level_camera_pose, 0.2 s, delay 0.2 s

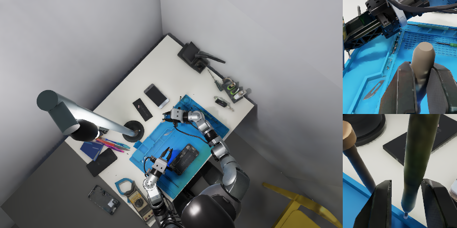R -32 1025 179, -92 38 7, 9 2 100, 20. L -4 948 13, 50 22 84, 86 -2 -51, 10. Camera 1079, 0 98 19, 100 0 0
R492756295408538507509502600020 L499737253550522584586498449010

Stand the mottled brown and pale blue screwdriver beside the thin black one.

R504756295408538512514503599020 L499737253550522584586498449000
